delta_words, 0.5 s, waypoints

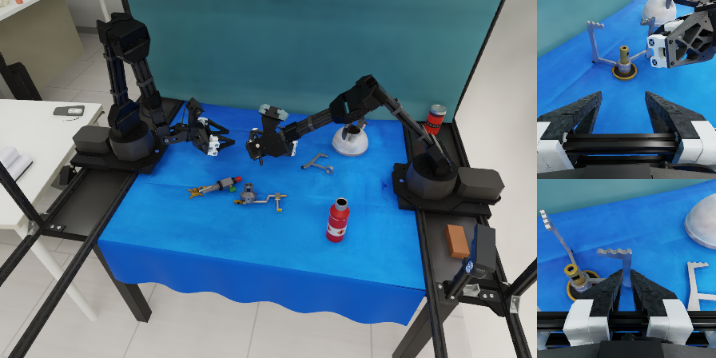R 40 726 931, 42 43 80, 89 1 -47, 9. L -136 708 923, 87 30 38, 40 0 -92, 55. Camera 792, -1 70 71, 100 1 0

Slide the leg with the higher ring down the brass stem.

R left 1 down 1 near 2 tipaway 0 open 13 L right 0
